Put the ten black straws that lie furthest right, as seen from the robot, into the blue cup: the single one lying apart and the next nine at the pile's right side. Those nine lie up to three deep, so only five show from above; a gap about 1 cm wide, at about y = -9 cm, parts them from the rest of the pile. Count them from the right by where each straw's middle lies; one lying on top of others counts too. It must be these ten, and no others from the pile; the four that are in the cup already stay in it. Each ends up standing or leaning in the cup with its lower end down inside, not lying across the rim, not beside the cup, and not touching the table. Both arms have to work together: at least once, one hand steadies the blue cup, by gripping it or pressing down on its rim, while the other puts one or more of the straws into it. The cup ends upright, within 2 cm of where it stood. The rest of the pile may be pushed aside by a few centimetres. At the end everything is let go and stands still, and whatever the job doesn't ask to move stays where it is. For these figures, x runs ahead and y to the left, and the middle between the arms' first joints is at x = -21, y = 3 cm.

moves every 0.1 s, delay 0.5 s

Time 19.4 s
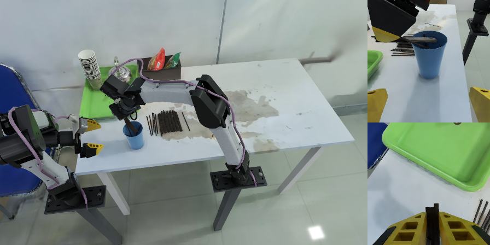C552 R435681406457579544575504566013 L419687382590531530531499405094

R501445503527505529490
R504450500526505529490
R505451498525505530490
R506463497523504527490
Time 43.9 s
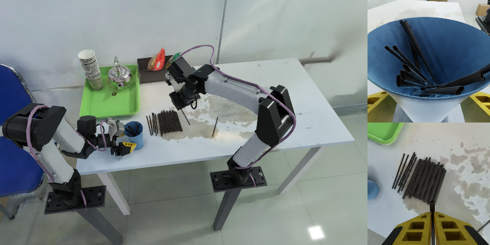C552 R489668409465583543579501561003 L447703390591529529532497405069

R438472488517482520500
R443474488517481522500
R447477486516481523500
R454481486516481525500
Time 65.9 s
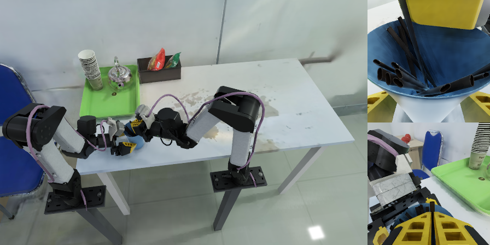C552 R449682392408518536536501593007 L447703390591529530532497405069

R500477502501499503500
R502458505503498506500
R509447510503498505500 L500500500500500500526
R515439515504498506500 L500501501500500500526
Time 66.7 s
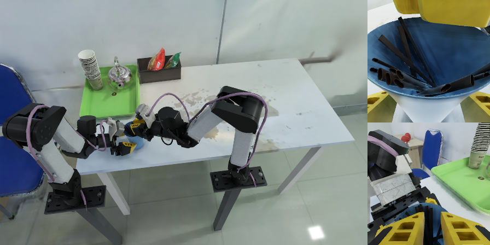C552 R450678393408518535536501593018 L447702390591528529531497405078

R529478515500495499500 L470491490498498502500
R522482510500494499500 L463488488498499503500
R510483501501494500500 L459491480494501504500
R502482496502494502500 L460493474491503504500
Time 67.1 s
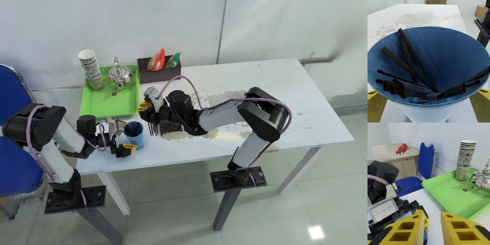C552 R460664402409515539540501592018 L447701390592527529530499405093

R498479495503495503500 L462496465487505502500
R497477496504496504500 L462495459485505500500
R498476498505497504500 L466490459487505499500
R498475499505497505500 L470485460489505498500
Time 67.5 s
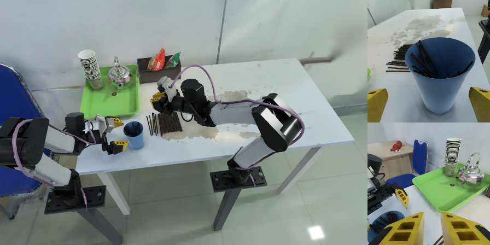C552 R470663409410520539541503591018 L435692392590525537536508407093

R498474499505498505500 L481484463490505496500
R498474499505498505500 L492484467491506495500
R498474499505498505500 L503488471492506495500
R498474500505498505500 L510494475492505495500
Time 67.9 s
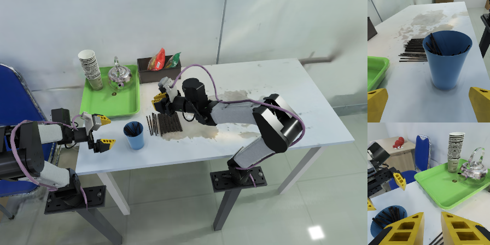C552 R470664407410522537538504592018 L424691390588531536535507407093

R498474500506498505500 L508497481491503496500
R498474499506498505500 L507498485491502496500
R498474500506498505500 L506498487491502496500
R498474500505498505500 L506499487491502496500
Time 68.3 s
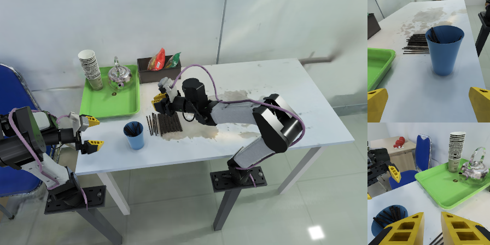C552 R470664407409522536538505592018 L417688386588532535534508406093

R498474500505498505500 L505499488491501496500
R498474499505498505500 L505499489491501496500
R498474499505498505500 L505499489490501496500
R498474500505498505500 L505499489490501496500
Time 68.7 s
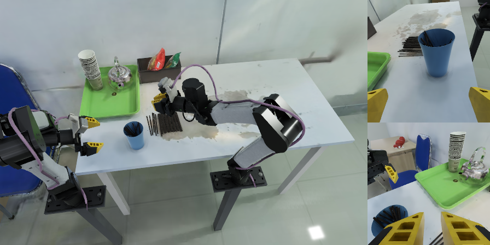C552 R470664407409522536538505592018 L418687385589531533532508406093

R498474500506498505500 L505499489490501496500
R498474500506498505500 L505499489490501496500
R498474499506498505500 L505499489490501496500
R498474500505498505500 L504499489490501496500
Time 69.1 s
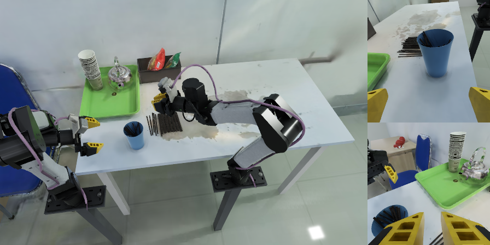C552 R470664407409522536538504592018 L418687384589531533532508406093

R498474500505498505500 L504499489490501496500
R498474500505498505500 L505499490490501496500
R498474499506498505500 L505499490491501497500
R498474499505498505500 L504499490491501497500
R498477499505499505500 L504499490491500497500
R499482499504499504500 L504499490491500497500
R499484500504499503500 L504499490491501497500
R499484501504499503500 L504500490491500497500
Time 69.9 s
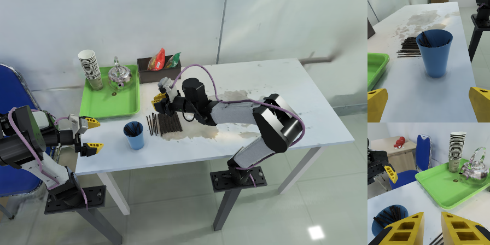C552 R470664407409522536537504593018 L418687384589531532532508405093

R499484500504499503500 L504499490491501497500
R499484500504499503500 L504499490491501497500
R499484500504499503500 L504499490491501497500
R499484500504499503500 L504499490491501497500
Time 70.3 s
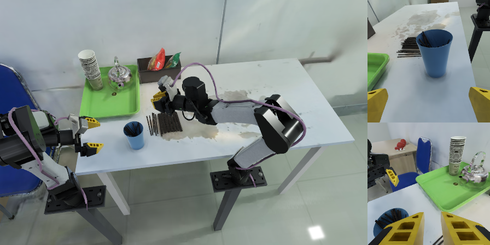C552 R470662407409520536537504593018 L418687384589531532532508405093

R499484500504499503500 L504499490491501497500
R499486500503499503500 L504500491491501497500
R500490500502499502500 L504500491491500497500
R500495500 L504500491492500497500
R500498500 L503500492492500497500
L504500492492501497500
L504500491492501497500
L504500492492500497500
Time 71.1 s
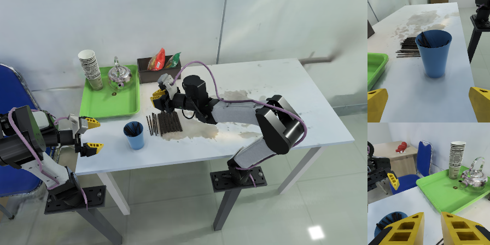C552 R469659407408517535536502593018 L419687384590531532532507405093

L503500492492500497500
L503500492492500497500
L503500492492500497500
R500498500 L504500492492501497500
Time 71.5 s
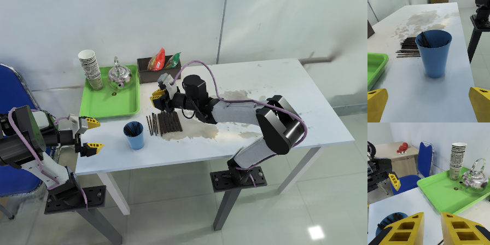C552 R469658407408517535536502593018 L419687384590531532532507405093

L504500491492501497500
L504500491492500497500
L503500492492500497500
L504500492492500497500
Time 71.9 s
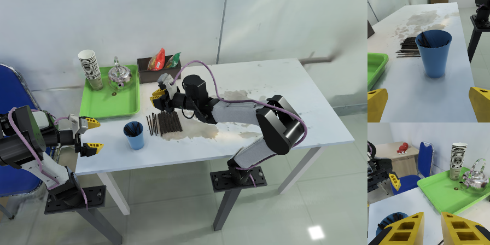C552 R469658407408517535535502593018 L419687384590531532532507405093

L504500492492501497500
L504500491492501497500
L503500492492500497500
L503500492492500497500
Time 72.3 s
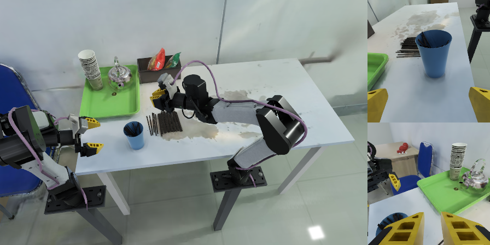C552 R469658407408517535535502593018 L419687384590531532532507405093

L504500492492500497500
L504500491492501497500
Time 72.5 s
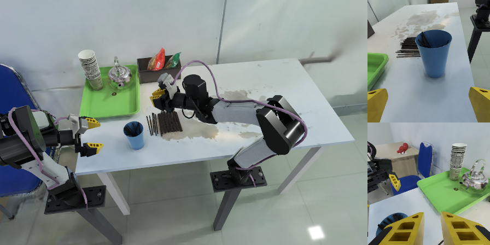C552 R469658407408517535535502593018 L419687384590531532532507405093

done
